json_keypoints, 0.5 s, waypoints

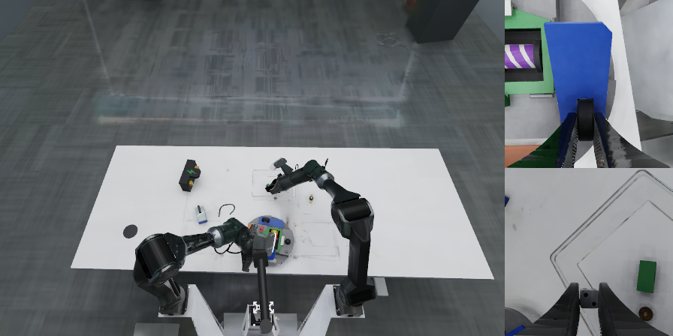R 405 -43 82, 7 67 -74, 70 -56 -44, 13. L 140 18 72, -6 -25 -97, -98 19 1, 12. Camera -110 8 1059, 53 2 -85, 1 -100 -2
{"right": {"points": [396.8, -123.7, 170.3, 393.2, -33.7, 89.2, 416.5, -52.4, 74.4]}, "left": {"points": [148.0, 47.7, 188.0, 124.8, 20.7, 72.2, 156.2, 14.7, 71.8]}}

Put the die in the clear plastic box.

{"right": {"points": [436.1, -147.5, 151.6, 438.0, -56.9, 72.4, 450.6, -68.4, 62.0]}, "left": {"points": [142.1, 11.6, 179.2, 131.1, 5.9, 59.5, 150.8, 2.1, 59.5]}}
